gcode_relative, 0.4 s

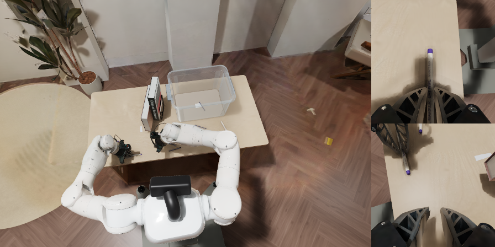R 442 121 69, 12 49 -86, 97 -23 1, 22. L 399 283 17, 3 -40 -92, -100 -8 0, 8. Camera -114 -45 1360, 47 -2 -88, -6 -100 0

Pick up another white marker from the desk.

T1 G91 G1 X0.0 Y0.0 Z0.0 A0.0 B0.0 C0.0 S21.3
T2 G91 G1 X0.0 Y0.3 Z-0.3 A-0.1 B-0.4 C0.3 S19.5
